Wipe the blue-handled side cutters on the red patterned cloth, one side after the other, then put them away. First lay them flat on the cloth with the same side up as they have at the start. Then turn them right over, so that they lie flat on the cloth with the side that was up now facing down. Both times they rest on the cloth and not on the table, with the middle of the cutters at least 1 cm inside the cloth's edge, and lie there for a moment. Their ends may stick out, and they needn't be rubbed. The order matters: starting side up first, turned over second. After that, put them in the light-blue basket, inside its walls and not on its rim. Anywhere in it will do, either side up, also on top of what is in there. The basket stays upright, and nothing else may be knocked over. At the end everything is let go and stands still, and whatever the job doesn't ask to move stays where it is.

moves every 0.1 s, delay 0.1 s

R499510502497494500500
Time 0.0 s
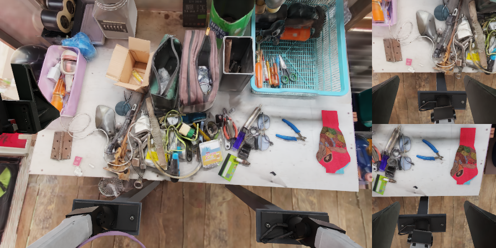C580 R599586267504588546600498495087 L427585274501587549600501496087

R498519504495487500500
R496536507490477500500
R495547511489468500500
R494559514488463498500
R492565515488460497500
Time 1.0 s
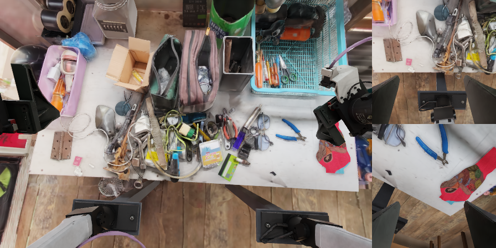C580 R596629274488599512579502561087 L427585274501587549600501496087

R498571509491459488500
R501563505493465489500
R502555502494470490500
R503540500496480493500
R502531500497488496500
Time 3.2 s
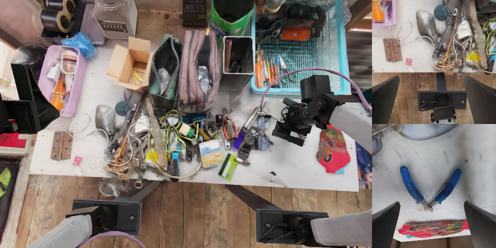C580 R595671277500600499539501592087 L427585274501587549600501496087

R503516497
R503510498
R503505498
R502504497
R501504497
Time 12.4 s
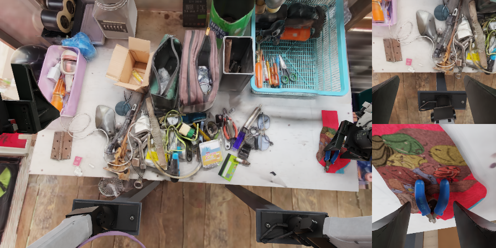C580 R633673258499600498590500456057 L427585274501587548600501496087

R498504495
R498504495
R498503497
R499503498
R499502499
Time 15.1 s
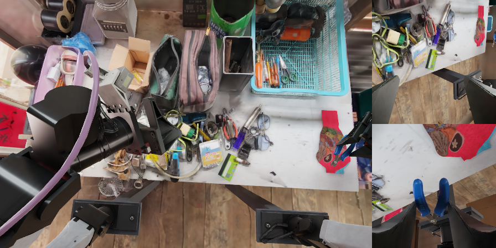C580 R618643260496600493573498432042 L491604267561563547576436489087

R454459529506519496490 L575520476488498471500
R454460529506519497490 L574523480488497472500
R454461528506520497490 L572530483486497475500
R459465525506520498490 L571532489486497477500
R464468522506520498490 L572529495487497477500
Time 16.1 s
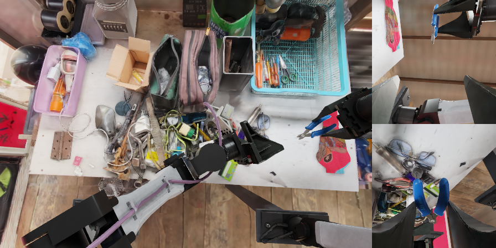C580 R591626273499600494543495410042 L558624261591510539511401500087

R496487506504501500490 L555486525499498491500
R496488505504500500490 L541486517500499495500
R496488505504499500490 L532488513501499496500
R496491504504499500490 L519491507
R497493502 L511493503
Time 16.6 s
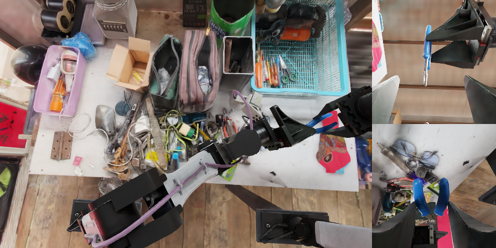C580 R591625274499600496541497409042 L576623270591503541503400502087

R498495500 L507494501
R499495500 L507493500
R500497500 L507493500
L507493500
L505494500
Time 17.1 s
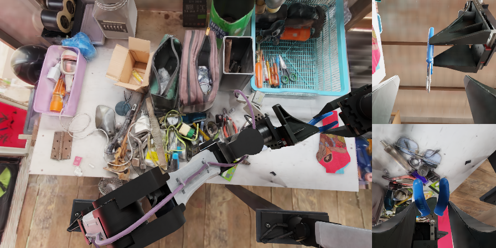C580 R590623274499600498541499409042 L578622270591502541502400502087

L503497500
hold
hold
hold
hold
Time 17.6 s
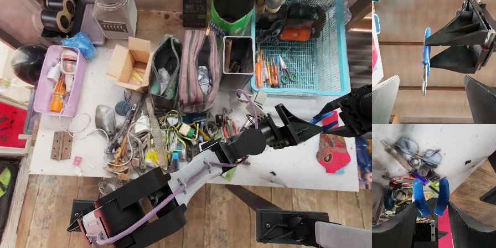C580 R590623274499600498541499409042 L579621271591501541501400501087

hold
L499503501500500500460
L498507502500501500460
L498508502500500500460
L497506502500500500460
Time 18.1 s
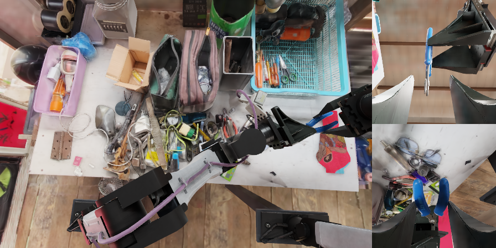C580 R590623274499600498541499409042 L579622271591502541501400502044

L497502502500500500461
L497500502500500500481
L497500502500500500495
L497500502500500500495
L497500502500500500495
L497500501
L498500500
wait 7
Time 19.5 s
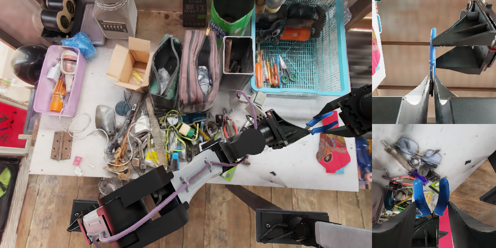C580 R590623274499600498541499409042 L579623271591502541502400502006

hold
R500500499499500499533 L499501499504501502495
R500500499499500499533 L499500500507501503495
R501500501500500499529 L499500499525500512495
L501495500542500519495
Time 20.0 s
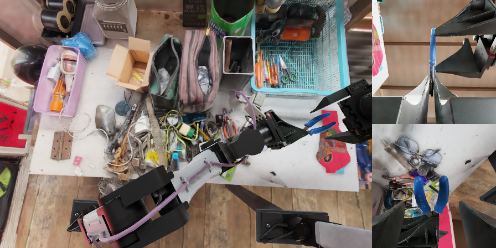C580 R590623274499600498541499409073 L579625270591503541504400498006

R501501500 L501491500560500526495
R501502500 L500480502572500528495
R501502500 L501472501579501529495
R500503499 L502471500582501531495
R500504499 L502474502583500532495
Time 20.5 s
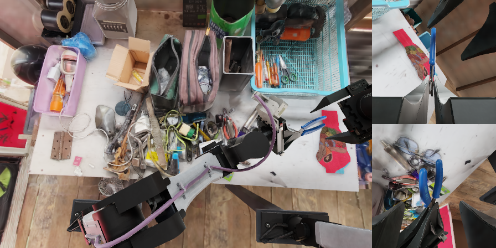C580 R590623274499600498541499409074 L578629270591507541534432435006

R500504499 L501476505584499533495
R500505499 L501475506585498533495
R500506498 L500474507585498533495
R500506498 L500473507585498532495
R500506499 L500478507585498533495
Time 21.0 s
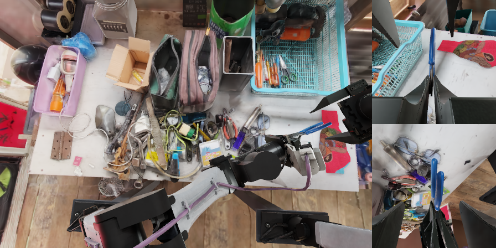C580 R590623274499600498541498409074 L579628268591504541538533414006

R500505500 L499487507580497533495
R500505499 L499498506575496534495
R500505499 L500506504561495530495
R500504499 L500507502550496525495
R500503499 L501504500532497516495
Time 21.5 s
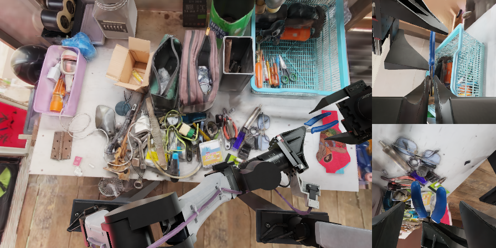C580 R590624274499600497541498409074 L578623270591498542512597478006

L501502500519498510495
L502503499510499505495
L502504499505499503495
L502505499503499502495
L502506499
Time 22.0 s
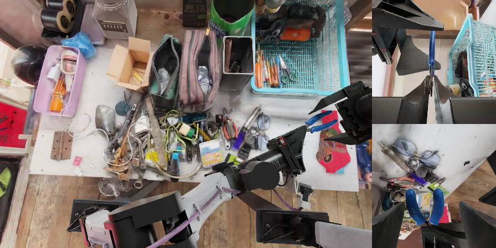C580 R590625274499600497541498409074 L578622270591498542503600499006

L502505499
L502502500
L501498501
L501496501
L501496501
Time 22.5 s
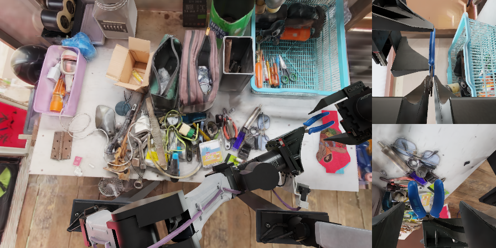C580 R590625274499600497541498409074 L578625270590500543500600500006

L501496501
L501497500
R499499503500500500460 L501496500
R498499506500499500460 L501497500
R498498506500499500460 L501497500
R499498504499500501460 L500497502
R499498505500500501460 L500497502
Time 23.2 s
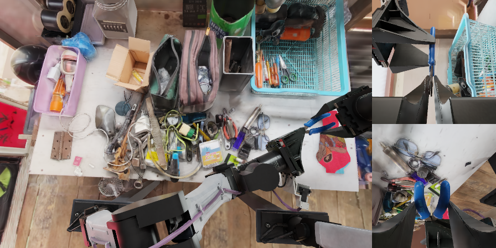C580 R590625274500600498541498409042 L579624270591499542501600500006

R499498506500500501460 L500497502
R499498506 L501497502
R499499506 L501497501
R498500505
R498502503
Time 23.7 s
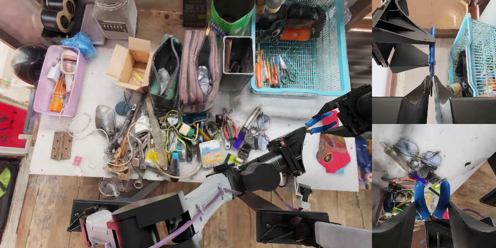C580 R590624275500600498541498409042 L579623270590498543501600501006

R498503502
R499502502
R499502501
hold
hold
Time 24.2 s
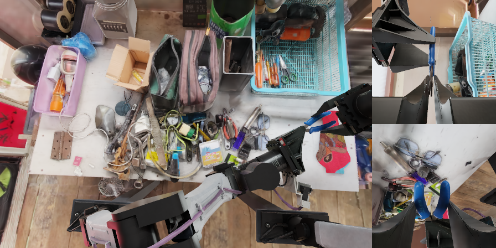C580 R590624275500600497542498409042 L578624271590499544501600500006

hold
L500500499500501500540
L500500499500501500540
L500500499500501500540
L500500499500500500516
L500500500500500500510
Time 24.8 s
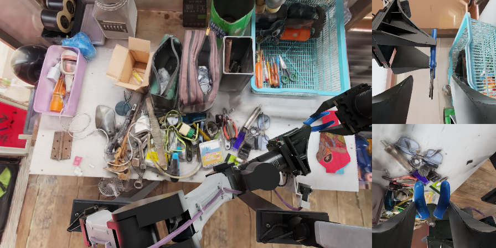C580 R589625275498600497541498409042 L579624270590499543501600501054

hold
hold
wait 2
R507500501 L491500496
R512500503 L482500492
R524505504 L464503484
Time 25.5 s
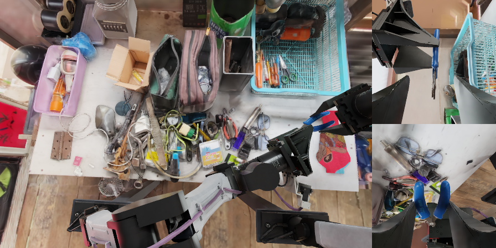C580 R589625275498600497541498409042 L578623270590497543502600501060

R536509504 L451500478
R548521495500494499490 L439492472
R553529487500488499490 L432490468
R553539473498480500490 L437495470
R551544464495474500490 L445499475
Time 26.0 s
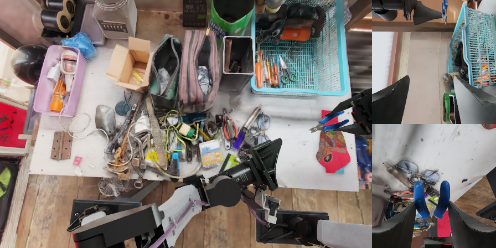C580 R605631276499600501542502409042 L557623260591497541503600501060

R549545461495470500490 L458501483
R548545461495468501490 L467501488
R545550462495467501490 L479501494
R542554463495467501490 L486501496
R530557468495467501490 L490501498
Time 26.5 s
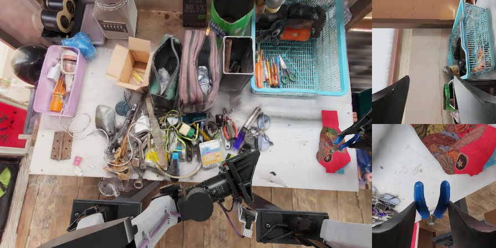C580 R626649266500600502567501426042 L545623254591498541502600501060

R521559473495467502490 L491501498
R510551479495471502490 L491500498
R504544482495475502490 L491500498
R501530485496483502490 L493499499
R500520487496490502490 L496500500
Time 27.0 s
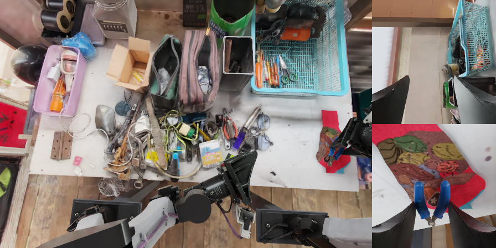C580 R633669260500600501588501452042 L543623254591498542502600501060

R499512489497495502490 L498501500
R499508490497497501490
R498507490497498501490
R498507490497498502490
R498507490497499502490
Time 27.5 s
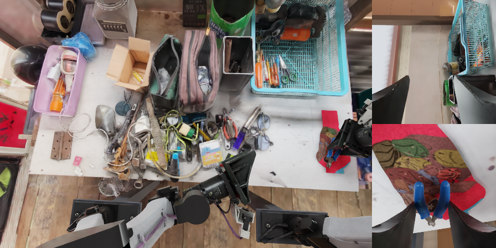C580 R633672260499600500590501457042 L542623254590498543502600501060

R498506490497499501490
R499506491
R500503494
R502501498
R501500499
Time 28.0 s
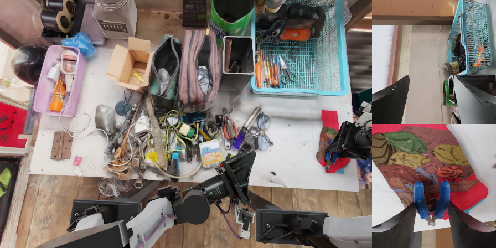C580 R633673257498600498591501458042 L542623254590498543502600501060

hold
hold
R500500500500500500516
R500500500500500500516
R500500500500500500514
hold
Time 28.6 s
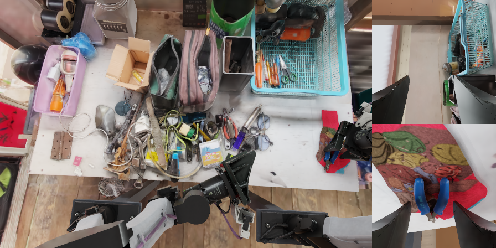C580 R633673257498600498591500458056 L542623254590498543502600501060

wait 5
R500501500
R500502500
R500503500
R499503500
R499503499
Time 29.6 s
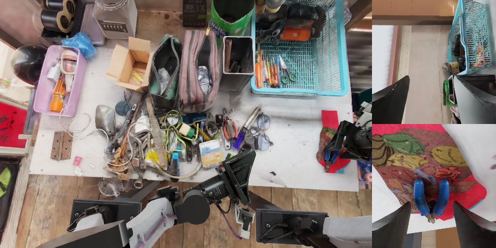C580 R633673258499600498591500458057 L542623254590498543502600501060

R499502499
hold
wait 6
R500500500500500500460
R500500500500500500460
R500501500500500500460
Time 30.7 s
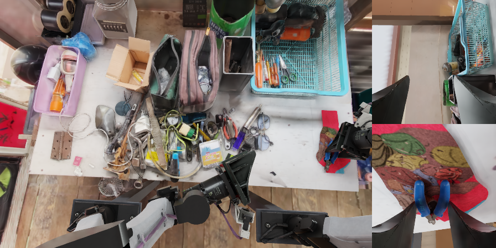C580 R633674257498600498591500458042 L542623254590498543502600501060

R500500500500500501460
R500500500500500501460
hold
R499493502
R499486504
R500471509502495497490
R501456516504490494490
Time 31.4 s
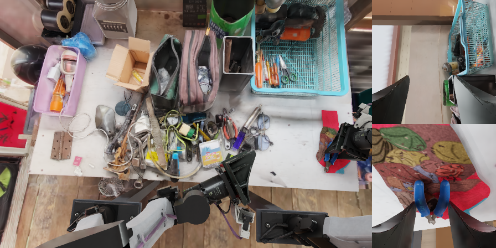C580 R632674256496600495591501458042 L542623254590498543502600501060

R504434528509483488490
R504416538513476484490
R502411548515472482490
R499414552515471483490
R492427559514470485490
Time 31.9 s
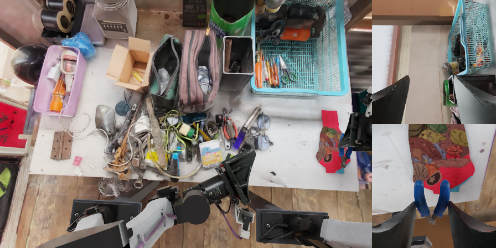C580 R630652264506600501598494481042 L542623254590498543502600501060

R487436563514471486490
R483449570515471487490
R480459573515471488490
R478475575514471490490
R477486577514471491490
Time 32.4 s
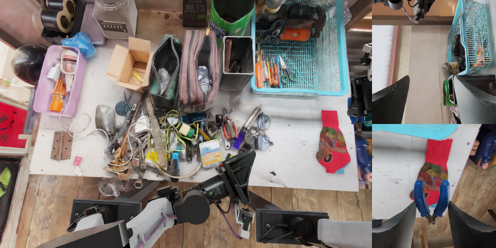C580 R624634290516596523596480517042 L542623254590498543502600501060

R475489577514471492490
R473487577515471494490
R471485578514474496490
R469485579512478498490
R469495578509485499490
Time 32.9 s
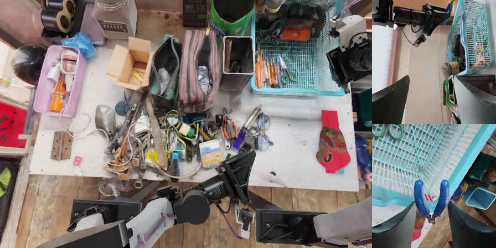C580 R617635320513590542584467544042 L542623254590498543502600501060

R469505574506491500490
R476527558504495501490
R483543545504497501490
R490549530503499501490
R493547525504499501490
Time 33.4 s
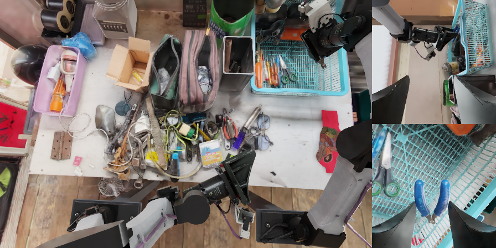C580 R610651344509588546578465551042 L542623254590498543502600501060

R493536520504499501490
R492532513
R492524507
R491516505
R491506504
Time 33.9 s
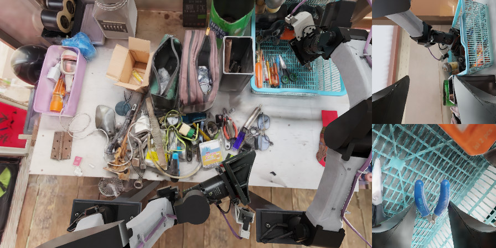C580 R611667350510587548578464550042 L542623254590498543502600501060

R491500504
R491500504
R491500503
R491500503
R491500503
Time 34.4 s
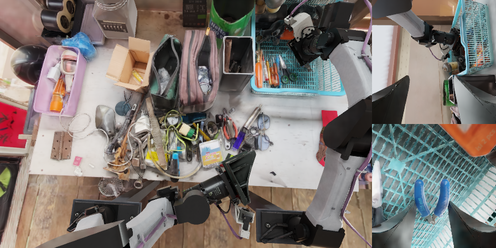C580 R611668350510587548578463550042 L542623254590498543502600501060

R491500503
R492500502
R493500502
R495499502
R498499501
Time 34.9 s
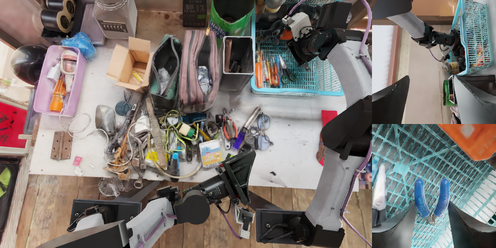C580 R609668351509587549578463551042 L542623254590498543502600501060

hold
hold
R500499501501501500515
R500499501501501500515
R500499500500501500513
hold
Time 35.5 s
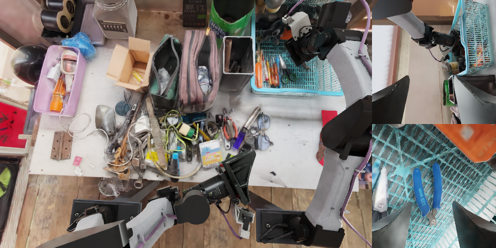C580 R608668351509586549578464550055 L542623254590498543502600501060

hold
hold
hold
hold
hold
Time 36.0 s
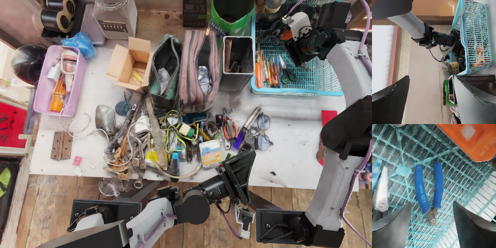C580 R608668351508587549579464550056 L542623254590498543502600501060

R501493499
R501487498
R501474496
R501461494
R500440493504500499500
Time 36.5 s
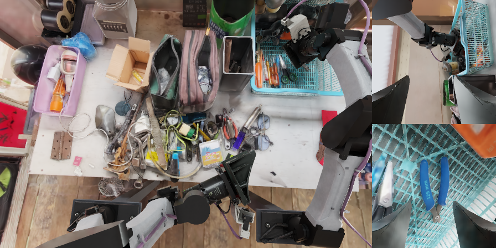C580 R608669348508589545579467552056 L542623254590498543502600501060

R500419493507500499500
R500406495509500499500
R500405497510500498500
R500419500510500498500
R500432499509500499500
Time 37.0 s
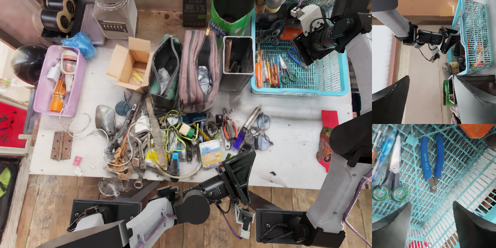C580 R607651343508590542579469553056 L542623254590498543502600501060

R500449500508500499500
R501459502508500499500
R501463503508500499500
R501464502508500499500
R502464502508500499500
R501464502507500499500
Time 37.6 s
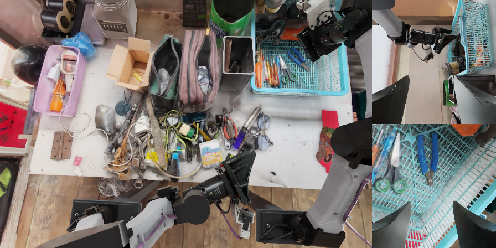C580 R607645343508590544579468553056 L542623254590498543502600501060

R501470501506500499500
R501481501504500499500
R501491500
hold
R501503500
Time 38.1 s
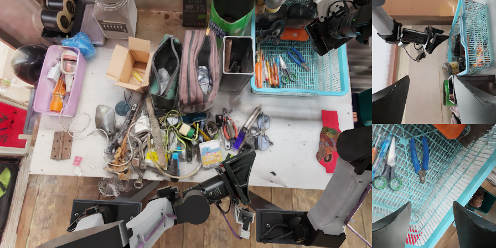C580 R607636343508587549579464550056 L542623254590498543502600501060

R501504500
R501503500
R500503500
R500503500
R500503500
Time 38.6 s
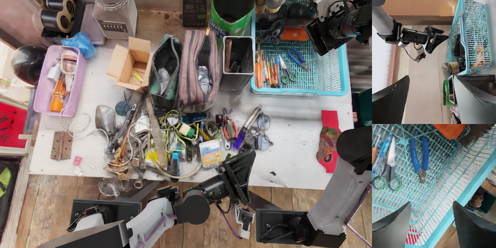C580 R607635343508587549579464550056 L542623254590498543502600501060

R500503500
R500503500
R500503500
R500503500
R500503500
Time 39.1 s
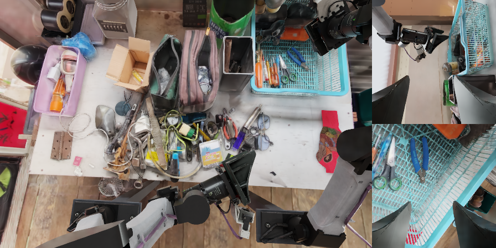C580 R607635343508587549579464550056 L542623254590498543502600501060

R500503500
R500503500
R500503500
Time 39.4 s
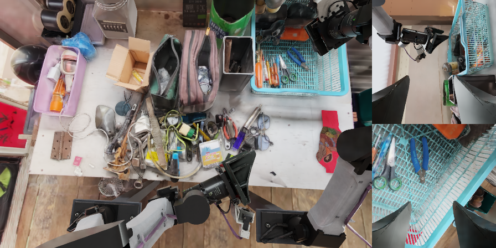C580 R607635343508587549578464550056 L542623254590498543502600501060

R500503500
R500503500
R500503500
R500503500
R500503500
done
